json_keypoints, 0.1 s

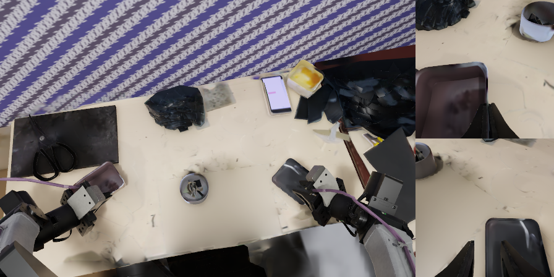R 264 -209 99, 55 61 -57, 75 -67 1, 22. L 253 275 85, 56 -64 -52, -79 -61 -11, 1. Camera 62 27 875, 40 -1 -92, -1 -100 0
{"right": {"points": [198.1, -282.7, 167.3, 248.5, -195.2, 99.1, 280.1, -223.4, 99.5]}, "left": {"points": [185.1, 351.9, 148.1, 244.1, 268.7, 84.0, 261.0, 281.7, 86.3]}}

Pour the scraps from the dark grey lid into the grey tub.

{"right": {"points": [198.1, -282.6, 167.4, 248.1, -194.8, 99.1, 280.5, -223.6, 99.6]}, "left": {"points": [180.4, 354.0, 127.4, 238.5, 276.2, 56.2, 254.8, 286.7, 60.8]}}
